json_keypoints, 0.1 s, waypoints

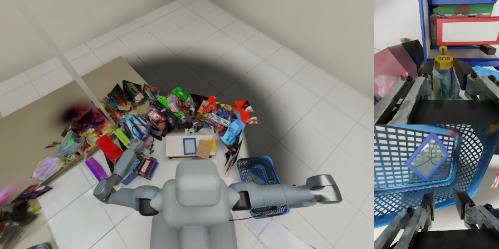R 137 -577 231, 47 -7 -88, 87 24 44, 30. L 396 397 171, 2 6 -100, -91 41 1, 30. Camera -85 35 1647, 47 -1 -88, -3 -100 -1
{"right": {"points": [81.0, -569.4, 336.7, 115.1, -583.4, 219.8, 158.7, -571.6, 241.9]}, "left": {"points": [393.9, 389.0, 290.5, 373.5, 406.8, 170.9, 419.0, 386.3, 170.5]}}

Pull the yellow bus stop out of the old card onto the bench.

{"right": {"points": [110.8, -567.9, 396.0, 128.6, -581.9, 275.5, 172.6, -563.3, 290.2]}, "left": {"points": [390.6, 387.3, 353.8, 376.8, 403.4, 233.5, 418.0, 384.4, 234.8]}}
